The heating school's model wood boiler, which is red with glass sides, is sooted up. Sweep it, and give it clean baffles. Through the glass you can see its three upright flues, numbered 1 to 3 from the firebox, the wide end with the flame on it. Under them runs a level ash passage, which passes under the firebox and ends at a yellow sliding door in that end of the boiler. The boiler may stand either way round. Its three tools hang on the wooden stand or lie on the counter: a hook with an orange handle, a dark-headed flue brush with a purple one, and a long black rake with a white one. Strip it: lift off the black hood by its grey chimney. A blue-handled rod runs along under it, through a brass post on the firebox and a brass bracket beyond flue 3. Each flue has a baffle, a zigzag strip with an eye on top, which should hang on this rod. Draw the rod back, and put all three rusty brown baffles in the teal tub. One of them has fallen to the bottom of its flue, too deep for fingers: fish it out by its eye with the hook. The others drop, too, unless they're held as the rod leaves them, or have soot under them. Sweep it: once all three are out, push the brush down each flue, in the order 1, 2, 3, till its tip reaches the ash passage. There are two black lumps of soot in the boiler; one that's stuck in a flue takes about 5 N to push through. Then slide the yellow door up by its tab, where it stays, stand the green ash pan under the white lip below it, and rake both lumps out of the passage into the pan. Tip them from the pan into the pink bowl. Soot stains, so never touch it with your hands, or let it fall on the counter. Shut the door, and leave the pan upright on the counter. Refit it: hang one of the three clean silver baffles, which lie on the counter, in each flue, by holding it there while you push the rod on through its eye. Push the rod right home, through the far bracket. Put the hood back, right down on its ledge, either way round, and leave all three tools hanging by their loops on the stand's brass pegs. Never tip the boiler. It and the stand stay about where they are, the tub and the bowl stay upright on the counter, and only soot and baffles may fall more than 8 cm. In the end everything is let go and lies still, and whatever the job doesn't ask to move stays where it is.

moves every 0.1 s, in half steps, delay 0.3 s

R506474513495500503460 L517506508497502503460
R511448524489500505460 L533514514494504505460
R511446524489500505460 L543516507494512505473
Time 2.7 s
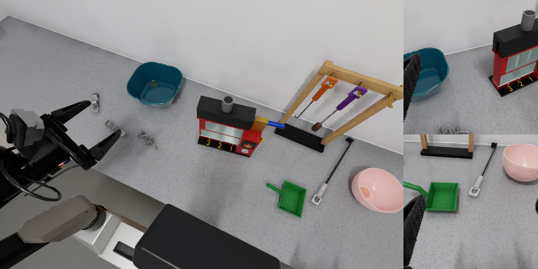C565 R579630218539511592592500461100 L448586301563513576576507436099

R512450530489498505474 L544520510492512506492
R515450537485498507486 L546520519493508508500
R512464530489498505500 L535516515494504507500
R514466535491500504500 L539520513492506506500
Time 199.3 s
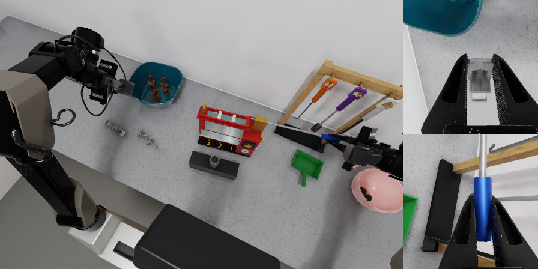C565 R595630311449553567520431570015 L428632356511590542471543415022

L566460494501506484490
L567464493501506482490
L567466493501506482490
L567470493500506480490
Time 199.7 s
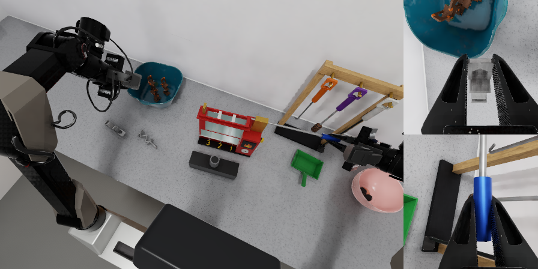C565 R594630311449553567520431570015 L439625355522588542476546415022

L569470492500506480490
L568474491498506481490
L570474490498506481490
L570478490497506479490
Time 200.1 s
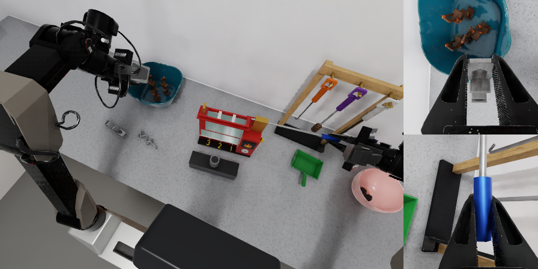C565 R594630311449553567520431570015 L451619353534585540481548414022

L572478489497508479490
L572480489497508479490
L572480489499508478490
L571480487496508478490
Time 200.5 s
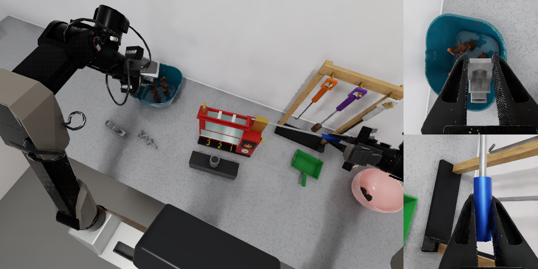C565 R594630311449553567520431570015 L463615351546581536486547413022

L570480485496508478490
L570482485496510478490
L569482484496510478490
L569484482494510478490
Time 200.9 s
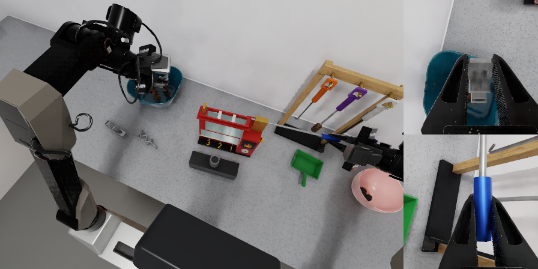C565 R594630311449553567520431570015 L475612350559575532491545411022

L570482481494510478490
L570486479493510481490
L571486476492512482490
L570486475491514480490
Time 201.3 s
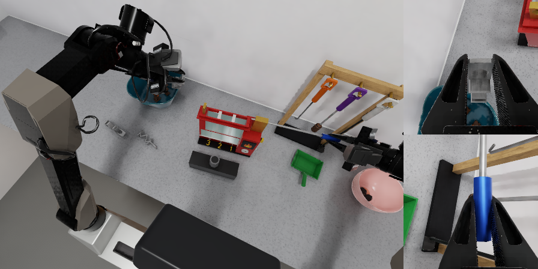C565 R594630311449553567520431570015 L487610347571566526494542409022

L570486475491514480490
L568490471487512482490
L567492469485512483490
L566494467486514484490
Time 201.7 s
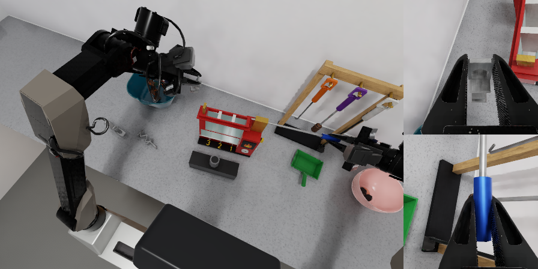C565 R594630311449553567520431570015 L500608344580558516494535407022

L566496465484516485490
L564500462483516486490
L564502462481514487490
L543502474490510492490
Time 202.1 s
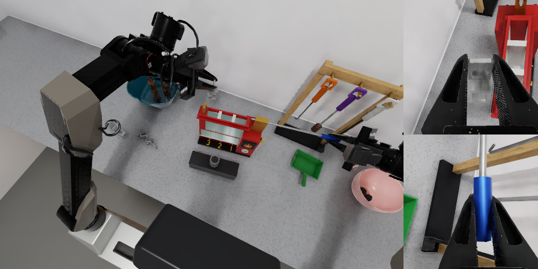C565 R594630311449553567520431570015 L511607339587549504491525404022

L537500474492510493490
L537498474488510492490
L539498471489512494490
L526498479496508495490
